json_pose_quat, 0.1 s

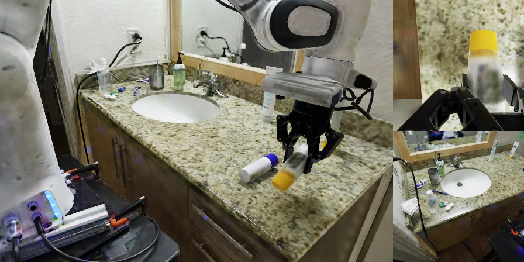R 399 -423 73, -16 0 -99, 16 99 -3, 44. Camera -98 -579 373, 66 61 -43, 68 -73 2
{"arm": {"position": [0.399, -0.423, 0.073], "rotation": [0.080, -0.082, -0.993, 0.009], "gripper": 0.044}}

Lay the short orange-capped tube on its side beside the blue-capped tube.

{"arm": {"position": [0.399, -0.424, 0.047], "rotation": [0.211, -0.073, -0.975, -0.007], "gripper": 0.005}}
